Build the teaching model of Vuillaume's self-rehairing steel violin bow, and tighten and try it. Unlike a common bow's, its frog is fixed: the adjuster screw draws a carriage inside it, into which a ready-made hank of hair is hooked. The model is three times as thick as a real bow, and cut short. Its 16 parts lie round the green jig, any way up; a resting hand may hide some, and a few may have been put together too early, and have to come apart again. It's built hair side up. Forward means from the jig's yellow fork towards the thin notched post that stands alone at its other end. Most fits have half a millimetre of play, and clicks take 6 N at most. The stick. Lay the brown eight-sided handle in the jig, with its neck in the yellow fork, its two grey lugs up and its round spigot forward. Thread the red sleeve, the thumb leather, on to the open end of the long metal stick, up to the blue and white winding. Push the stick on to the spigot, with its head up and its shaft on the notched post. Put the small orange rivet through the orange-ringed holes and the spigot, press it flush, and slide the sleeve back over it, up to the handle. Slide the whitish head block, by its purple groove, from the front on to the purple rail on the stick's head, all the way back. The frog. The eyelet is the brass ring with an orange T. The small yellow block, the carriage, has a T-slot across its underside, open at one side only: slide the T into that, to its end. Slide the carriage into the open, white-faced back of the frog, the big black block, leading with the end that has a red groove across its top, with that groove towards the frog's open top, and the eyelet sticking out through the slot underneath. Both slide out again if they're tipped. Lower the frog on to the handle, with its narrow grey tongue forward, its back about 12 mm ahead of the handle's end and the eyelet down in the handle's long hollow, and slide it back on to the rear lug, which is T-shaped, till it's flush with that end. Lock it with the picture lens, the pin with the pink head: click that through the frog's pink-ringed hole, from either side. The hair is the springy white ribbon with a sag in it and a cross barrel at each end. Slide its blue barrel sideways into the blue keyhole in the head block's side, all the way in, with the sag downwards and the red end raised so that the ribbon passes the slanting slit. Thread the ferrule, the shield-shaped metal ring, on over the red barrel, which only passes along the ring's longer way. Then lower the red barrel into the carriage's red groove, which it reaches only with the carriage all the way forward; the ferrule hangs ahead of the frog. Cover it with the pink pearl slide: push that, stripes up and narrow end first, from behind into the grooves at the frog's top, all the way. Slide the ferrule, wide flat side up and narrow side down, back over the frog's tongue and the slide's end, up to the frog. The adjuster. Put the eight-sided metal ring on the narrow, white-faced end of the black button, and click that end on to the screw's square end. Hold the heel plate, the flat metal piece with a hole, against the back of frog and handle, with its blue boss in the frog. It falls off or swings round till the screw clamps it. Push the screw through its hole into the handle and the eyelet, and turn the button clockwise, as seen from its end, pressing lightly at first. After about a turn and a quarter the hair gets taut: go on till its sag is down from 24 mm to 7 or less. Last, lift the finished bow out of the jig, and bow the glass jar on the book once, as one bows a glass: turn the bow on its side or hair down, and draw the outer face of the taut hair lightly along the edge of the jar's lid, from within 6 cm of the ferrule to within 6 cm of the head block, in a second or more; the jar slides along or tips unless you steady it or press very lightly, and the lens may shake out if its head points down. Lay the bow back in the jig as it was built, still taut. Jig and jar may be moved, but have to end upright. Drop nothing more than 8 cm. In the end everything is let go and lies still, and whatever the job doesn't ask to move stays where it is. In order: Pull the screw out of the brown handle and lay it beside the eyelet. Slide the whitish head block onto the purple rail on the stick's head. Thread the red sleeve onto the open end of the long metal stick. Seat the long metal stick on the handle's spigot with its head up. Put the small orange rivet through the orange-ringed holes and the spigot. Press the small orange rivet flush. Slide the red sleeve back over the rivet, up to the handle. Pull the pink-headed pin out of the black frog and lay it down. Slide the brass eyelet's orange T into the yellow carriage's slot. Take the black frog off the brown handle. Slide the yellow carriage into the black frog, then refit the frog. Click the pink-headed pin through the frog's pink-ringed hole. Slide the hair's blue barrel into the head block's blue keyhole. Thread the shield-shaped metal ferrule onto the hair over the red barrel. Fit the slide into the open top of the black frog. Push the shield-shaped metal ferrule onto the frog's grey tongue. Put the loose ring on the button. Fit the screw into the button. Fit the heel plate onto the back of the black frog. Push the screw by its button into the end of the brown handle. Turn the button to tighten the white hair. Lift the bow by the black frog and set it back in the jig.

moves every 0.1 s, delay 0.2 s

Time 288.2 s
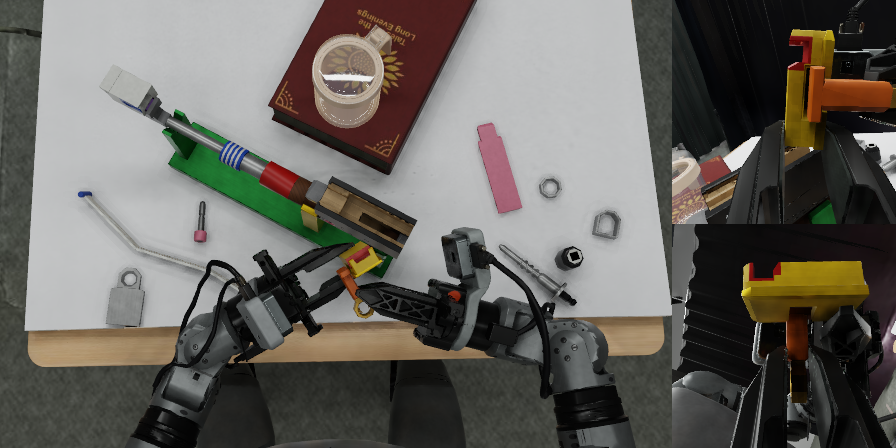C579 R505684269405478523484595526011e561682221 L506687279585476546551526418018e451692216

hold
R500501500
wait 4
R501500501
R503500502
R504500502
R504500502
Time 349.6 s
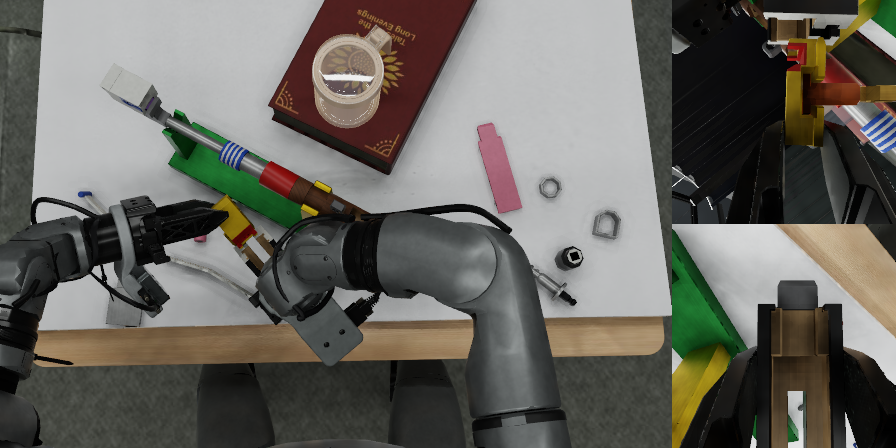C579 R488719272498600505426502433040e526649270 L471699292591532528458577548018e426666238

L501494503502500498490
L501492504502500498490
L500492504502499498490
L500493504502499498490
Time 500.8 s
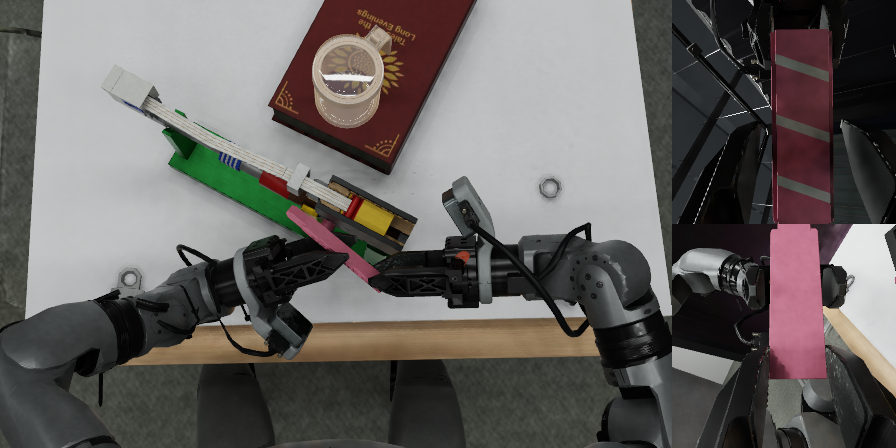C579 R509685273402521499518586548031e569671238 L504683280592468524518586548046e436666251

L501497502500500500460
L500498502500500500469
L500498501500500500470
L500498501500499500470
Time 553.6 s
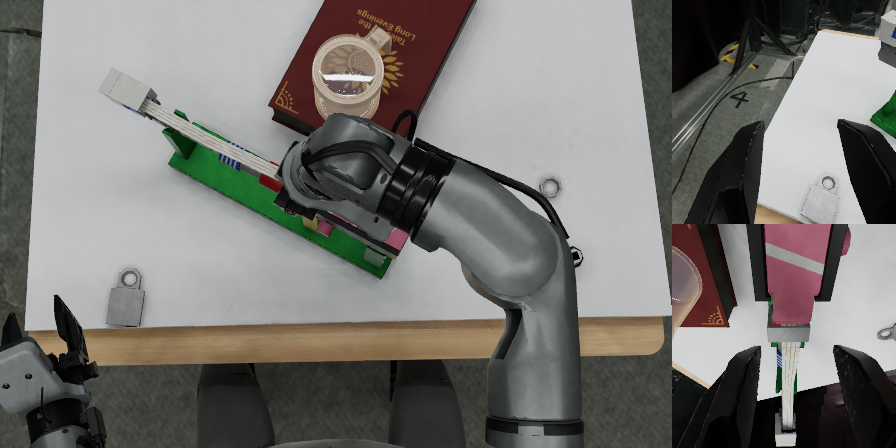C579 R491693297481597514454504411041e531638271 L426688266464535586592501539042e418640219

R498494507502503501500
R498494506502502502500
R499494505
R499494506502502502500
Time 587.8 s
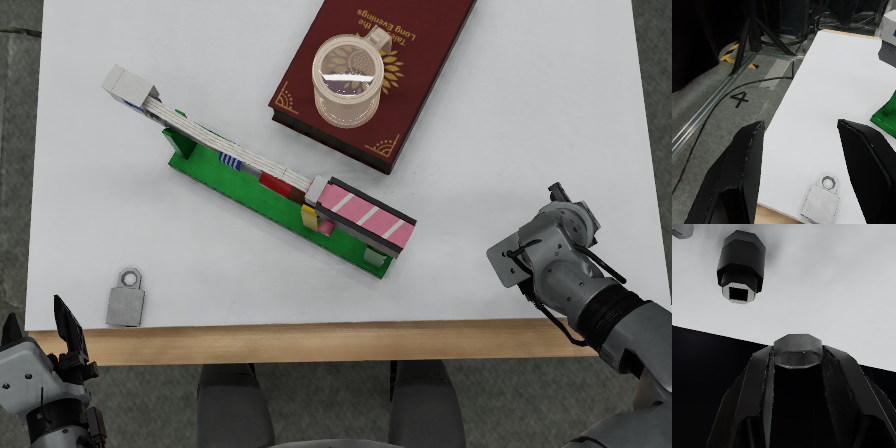C579 R571723292543587524451500587025e571661246 L426688266464535586592501539042e418640219

R501502493501508501490
R501504493500507501490
R501506492500507501490
R501505492501507501490
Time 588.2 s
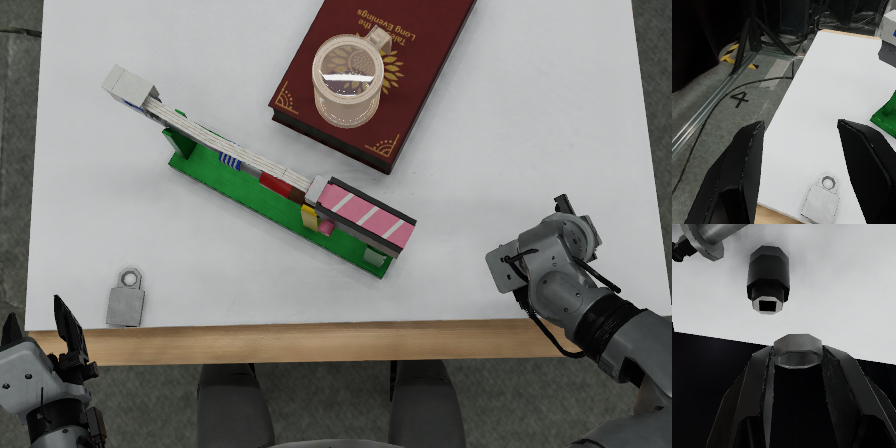C579 R571724288545587520460500592025e571662245 L426688266464535586592501539042e418640219

R501505492501507501490
R501505492501507501490
R499504495501505501490
R499502497501503501490
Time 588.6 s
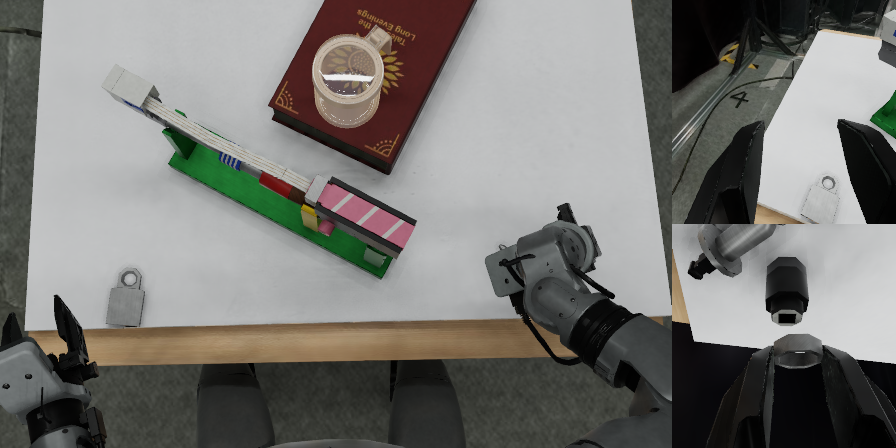C579 R572726285546587516468500595025e571663244 L426688266464535586592501539042e418640219

hold
hold
hold
hold
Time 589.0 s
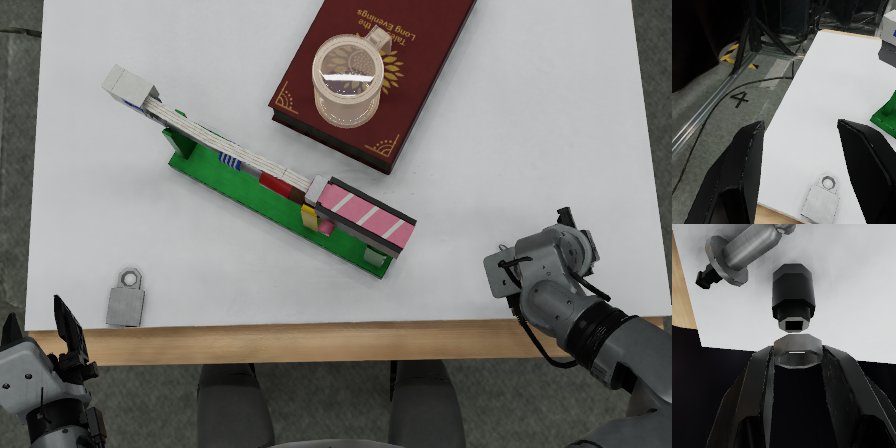C579 R572726284546587515470500595025e570664244 L426688266464535586592501539042e418640219

hold
hold
hold
R499503500
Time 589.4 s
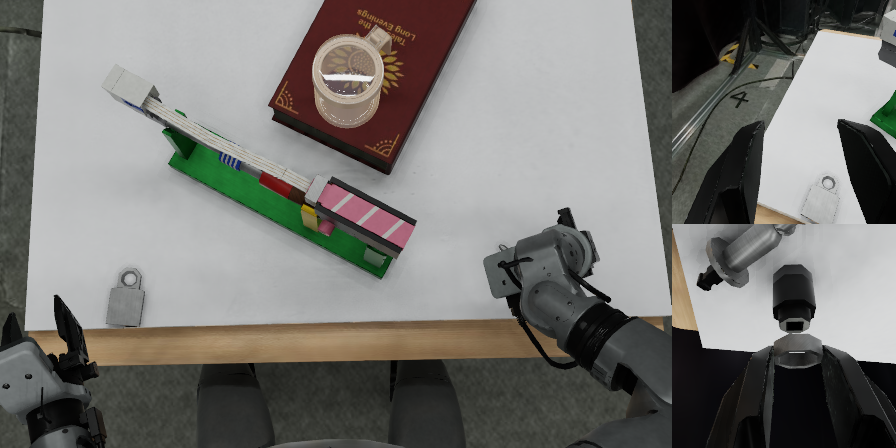C579 R572726284546587515471499596025e570664244 L426688266464535586592501539042e418640219

R499505500
R499507500
R500508499500501500490
R500506499
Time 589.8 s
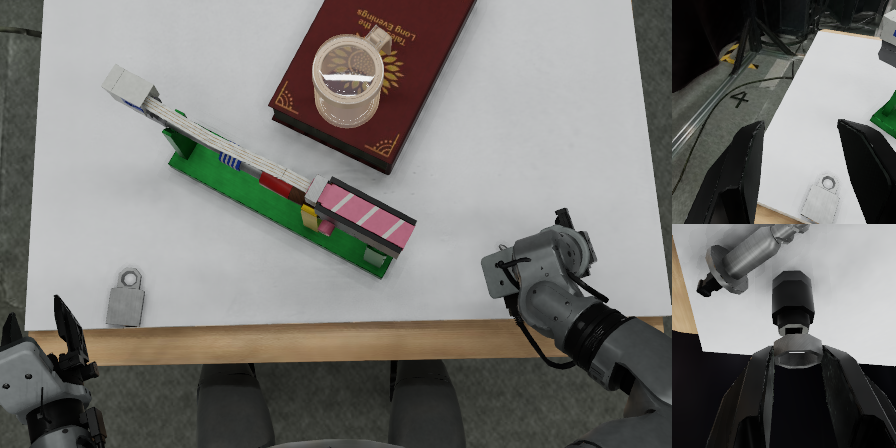C579 R571727284546588515471499596025e570665244 L426688266464535586592501539042e418640219

R502503499
R501501499
hold
hold
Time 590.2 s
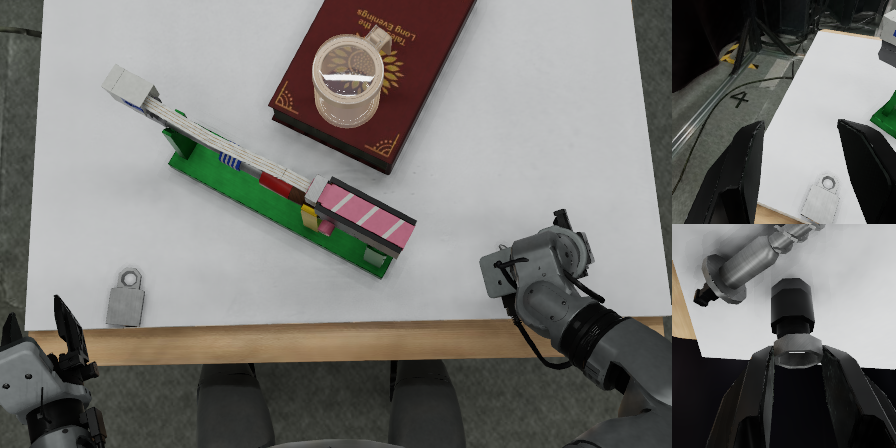C579 R571728284546588515471498596025e569666244 L426688266464535586592501539042e418640219

R501501499
R501501499
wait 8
R500501499
R501501499
hold
hold
hold
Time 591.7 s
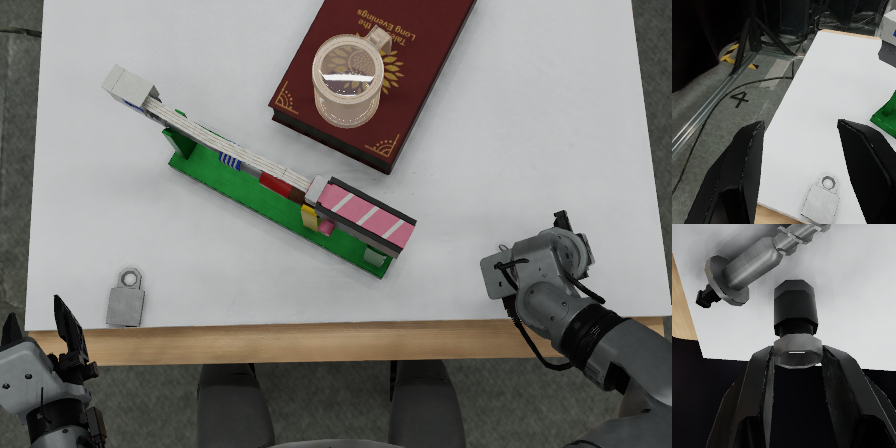C579 R571729284546588515471499596025e569666244 L426688266464535586592501539042e418640219

hold
R500502500
R500503500
R500504500
R498505499
R498504499
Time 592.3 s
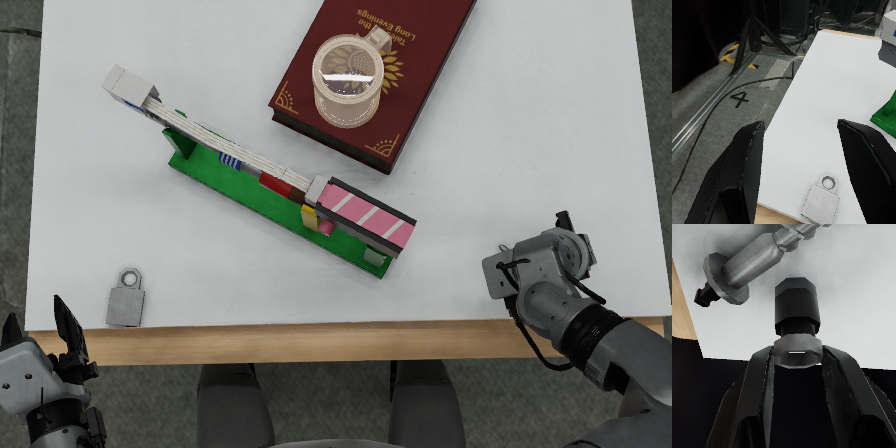C579 R572729284546588515472499596025e569666244 L426688266464535586592501539042e418640219

R498503500
R498501500
R498501500
R498501500
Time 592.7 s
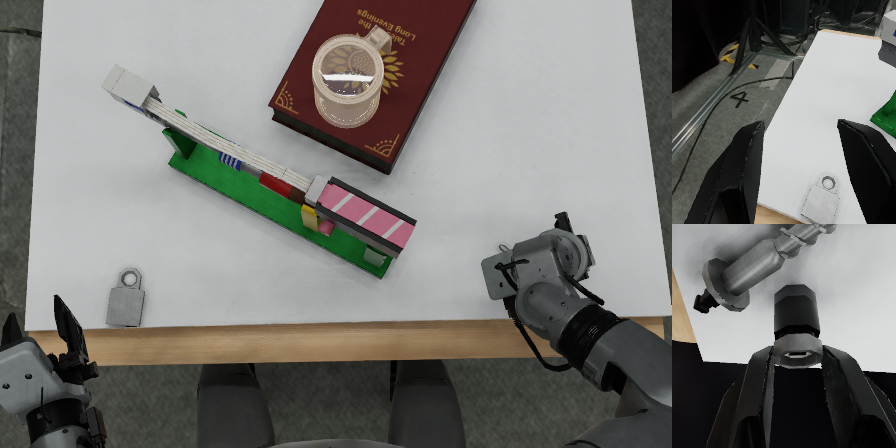C579 R572730284546588515472499596025e569667244 L426688266464535586592501539042e418640219

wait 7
R499502500
R499504500
R500504500
R501502500
hold
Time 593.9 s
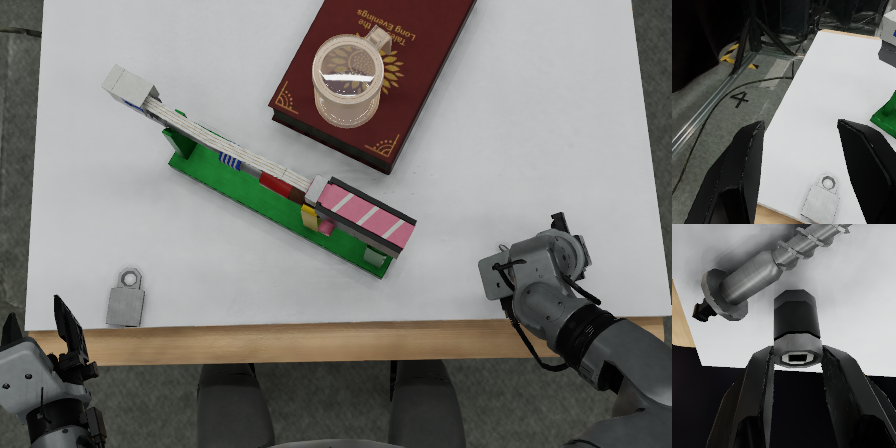C579 R571731284546588515471499596025e568667244 L426688266464535586592501539042e418640219

hold
R500500500500500500514
R500500500500500500510
R500500500500500500507
hold
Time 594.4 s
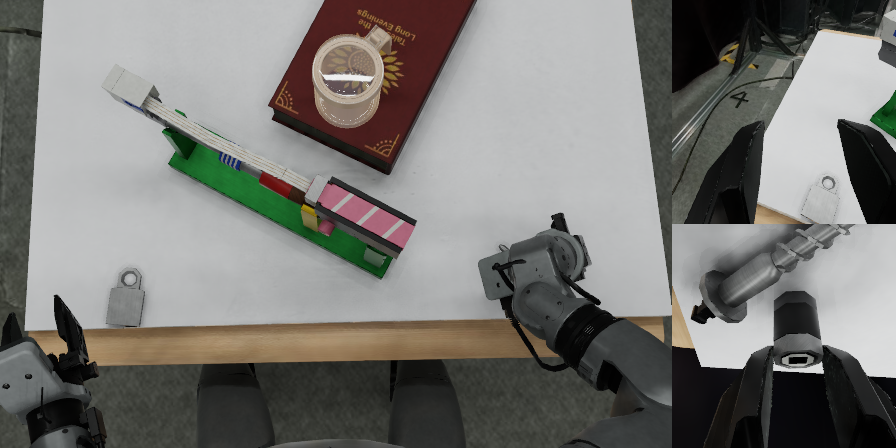C579 R571732284546588515471499596031e568667244 L426688266464535586592501539042e418640219

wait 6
R497494498
R493487497
R490482497
R490480499
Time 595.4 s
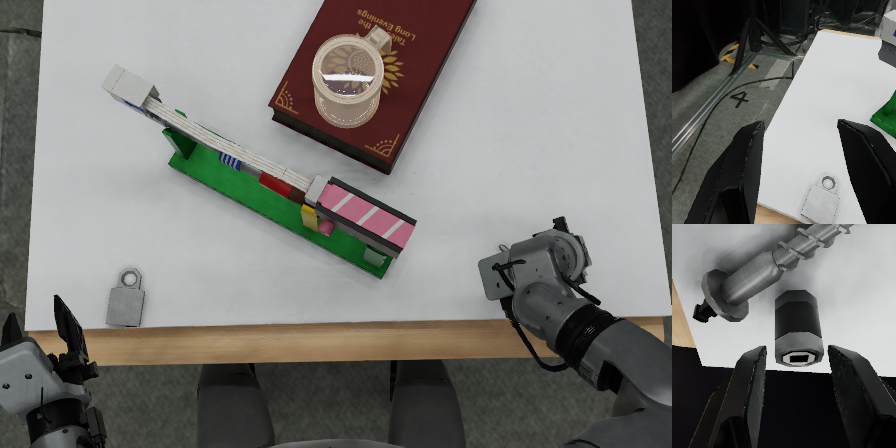C579 R570730283545588514472499596035e569666244 L426688266464535586592501539042e418640219

R496483501501506503489
R502486503502513506489
R504490503502519509494
R503492504502520510500
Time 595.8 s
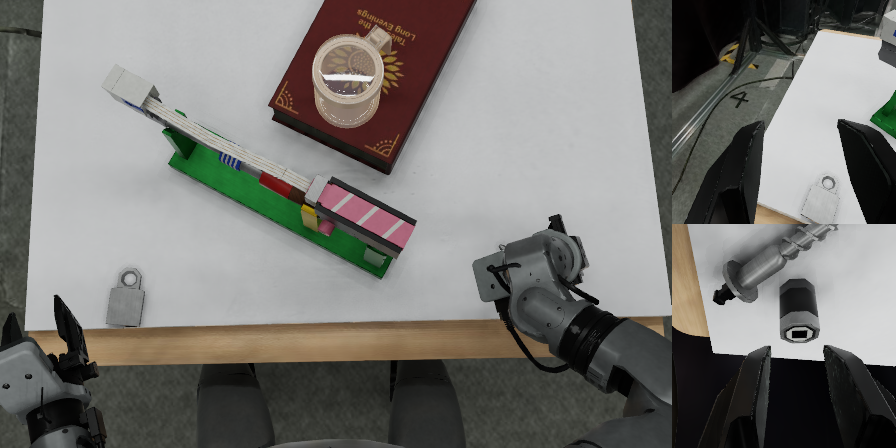C579 R569725282544589512477499597025e570664244 L426688266464535586592501539042e418640219

R502495504502521509500
R499497504503521509500
R496499504503521509500
R495501503503521509500
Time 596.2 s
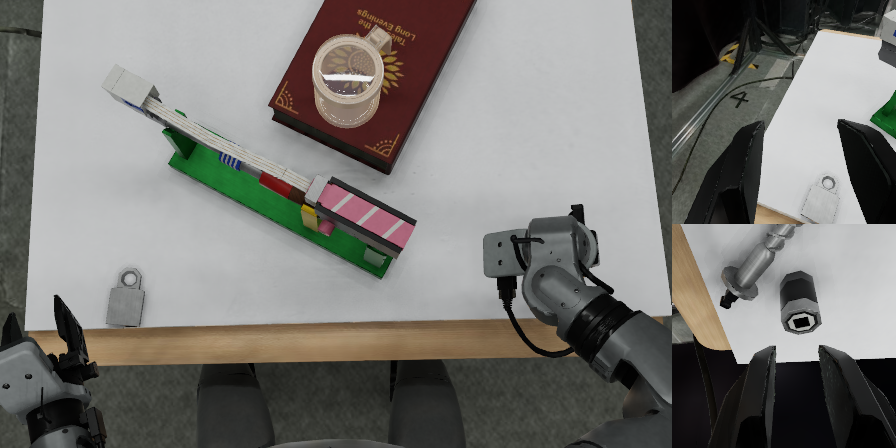C579 R569724283536593503501496600024e570664245 L426688266464535586592501539042e418640219

R492503503502521509500
R490503504503521509500
R487503504503521509500
R485504505503521509500e491503509
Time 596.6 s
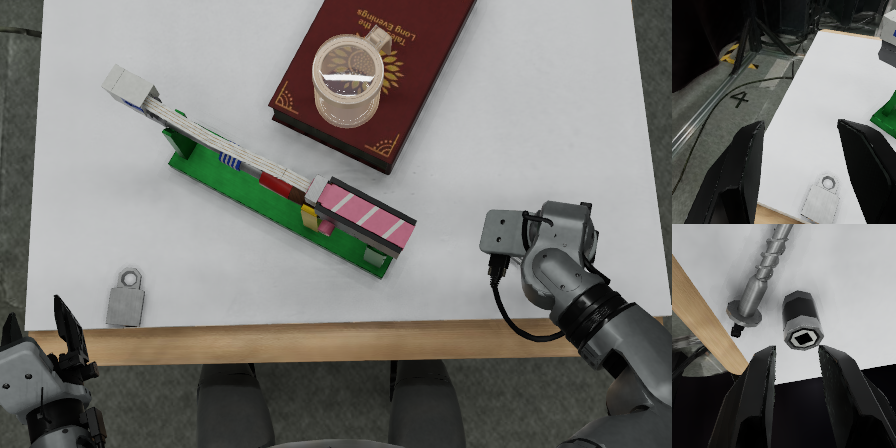C579 R567725283527596498523496597024e568667246 L426688266464535586592501539042e418640219

R482504506503520509500e489503510
R483504505502518508500
R486503503501514506500
R489500506502511504500
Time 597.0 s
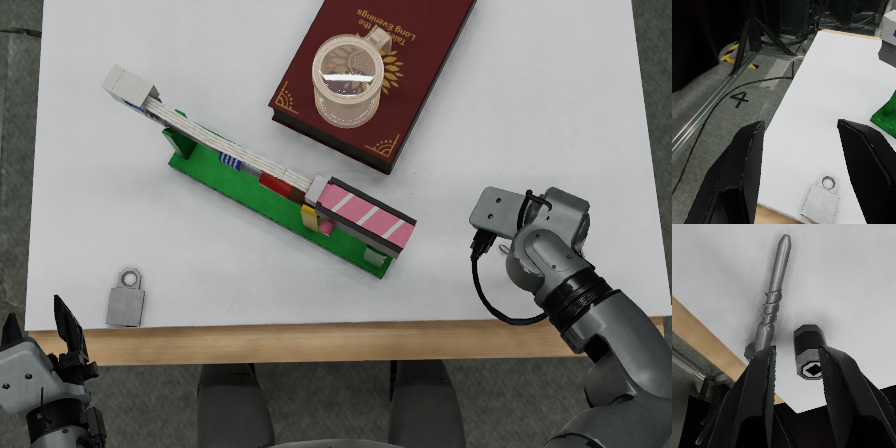C579 R560728284514599494548498588024e564669249 L426688266464535586592501539042e418640219

R490499506502509503500
R490499505502507503500
R492498505502506502500
R492498506502506502500
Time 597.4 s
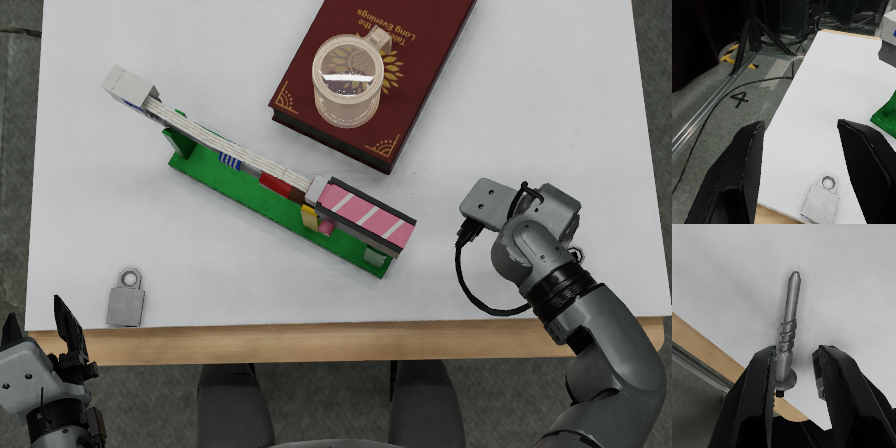C579 R556729285509599493558500582024e561671250 L426688266464535586592501539042e418640219

R491498506502506503500
R492498505501506503500
R495498505501503502500
R498498504
